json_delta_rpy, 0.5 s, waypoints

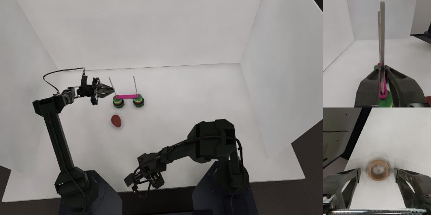R 61 21 16, 0 0 -100, 87 49 0, 63. L 474 198 136, -1 -100 0, -100 1 0, 4. Camera -146 -17 960, 51 -3 -86, -8 -100 -1

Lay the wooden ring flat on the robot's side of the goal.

{"right": {"position": {"x": 0.0, "y": 0.3, "z": 0.4}, "rotation": {"roll": 0.1, "pitch": 0.0, "yaw": -0.3}, "grip": 0.42}, "left": {"position": {"x": 0.6, "y": 0.0, "z": -0.5}, "rotation": {"roll": 0.2, "pitch": -0.1, "yaw": 0.1}, "grip": 0.44}}
